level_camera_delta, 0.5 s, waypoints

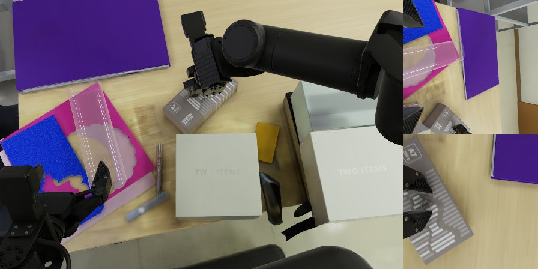R 5 803 401, -8 97 25, 96 1 28, 27. L -237 632 166, -2 59 81, 100 -2 4, 108. Camera 880, 0 94 33, 100 0 0

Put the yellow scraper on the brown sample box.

R509484492497505500508
